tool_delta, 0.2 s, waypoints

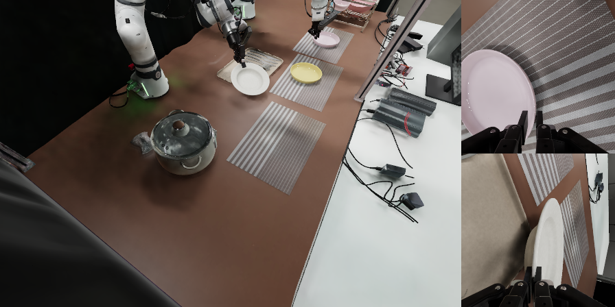R 72 659 1004, 35 55 -76, 23 -83 -50, 6. L 576 698 1387, 31 93 19, -81 36 -46, 14. Camera 762, 0 84 55, 100 0 0

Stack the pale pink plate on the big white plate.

R501491455496503499494 L500500500500500500499
